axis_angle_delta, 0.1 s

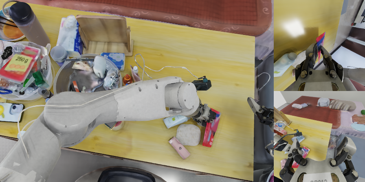R 456 -342 237, 92 26 -29, 28 -96 1, 126. L 401 -226 47, -2 -63 -77, -8 -77 63, 10. Camera 172 2 890, 33 6 -94, 17 -98 0

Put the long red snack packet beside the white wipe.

left position: -0.1 -0.5 -1.6; rotation: -0.48 0.77 0.43 0.5; gripper: 0.0
